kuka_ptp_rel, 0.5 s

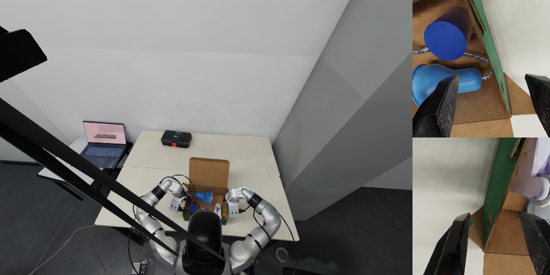R joints -93 -67 77 -4 -18 -50 67, 282 -128 126, 18 4 -98, -14 99 1, 46. L joints -91 63 -69 11 24 -74 -61, 282 128 130, 12 -9 -99, 37 93 -4, 61. Camera -79 -15 1034, 69 4 -72, 5 -100 0

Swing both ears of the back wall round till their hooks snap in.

R: PTP_REL {A1 1.77, A2 5.79, A3 -7.97, A4 15.50, A5 -28.90, A6 -14.66, A7 -24.44}
R: GRIP(46.8)
L: PTP_REL {A1 0.02, A2 -7.49, A3 13.44, A4 4.02, A5 66.66, A6 -11.86, A7 61.56}
L: GRIP(61.5)
